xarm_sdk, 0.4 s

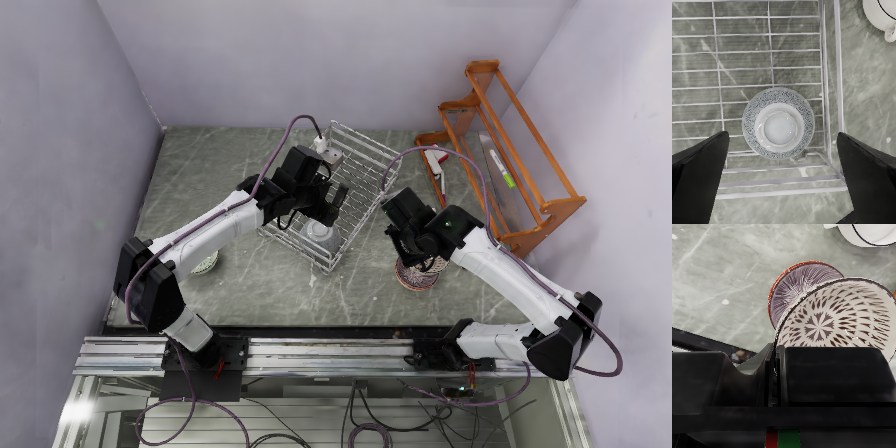R 190 -171 185, 42 6 -91, 42 -90 14, 4. L 316 34 209, 57 -45 -69, -58 -81 5, 91. Camera -189 29 957, 52 -4 -86, 0 -100 4
right.set_servo_cartesian([189.9, -171.1, 185.3, 171.4, -23.7, 28.3])
right.set_gripper_position(36)
left.set_servo_cartesian([316.3, 33.6, 209.0, 175.6, -46.4, -32.5])
left.set_gripper_position(846)

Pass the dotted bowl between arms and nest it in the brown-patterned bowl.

right.set_servo_cartesian([191.6, -181.8, 172.7, 166.0, -23.4, 29.6])
right.set_gripper_position(0)
left.set_servo_cartesian([316.0, 37.0, 179.9, 178.8, -40.8, -34.9])
left.set_gripper_position(850)
